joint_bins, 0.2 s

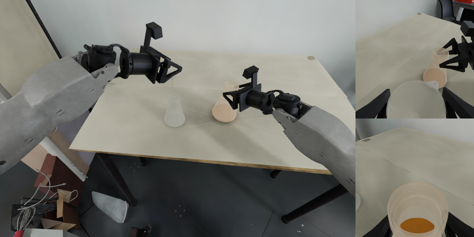R joints -29 -46 35 107 -56 -33 -5, 681 -136 130, 78 52 -35, 55 -84 0, 58. L joints 55 55 -51 -108 68 34 14, 645 82 269, 51 -79 -34, -84 -55 0, 61. Torso joints -450. Camera 161 66 560, 67 0 -74, 0 -100 -1

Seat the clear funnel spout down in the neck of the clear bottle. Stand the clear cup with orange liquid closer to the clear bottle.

128 128 128 128 128 128 128 234 127 128 129 127 129 127 125 162 128
